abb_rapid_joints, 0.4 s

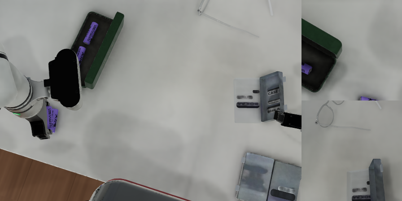R joints 25 81 -127 -74 -87 -48 176, 355 -177 59, 21 51 -83, 23 -85 -47, 9. L joints -25 -73 138 107 122 71 -169, 225 271 52, 1 -2 -100, -92 -39 0, 49. Camera 96 16 1017, 22 6 -97, 28 -96 0
T_ROB_R: MoveAbsJ [25.0,81.5,-126.9,-74.2,-87.4,-47.6,176.5], vmax, fine, tool0;
T_ROB_R: g_MoveTo 8.9;
T_ROB_L: MoveAbsJ [-24.9,-73.1,137.8,107.2,121.9,71.2,-168.6], vmax, fine, tool0;
T_ROB_L: g_MoveTo 49.3;

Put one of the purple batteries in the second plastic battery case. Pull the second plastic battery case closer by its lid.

T_ROB_R: MoveAbsJ [17.6,79.2,-132.7,-92.2,-103.1,-39.7,196.4], vmax, fine, tool0;
T_ROB_R: g_MoveTo 3.2;
T_ROB_L: MoveAbsJ [-26.6,-79.0,135.8,108.5,124.6,76.1,-184.9], vmax, fine, tool0;
T_ROB_L: g_MoveTo 39.2;
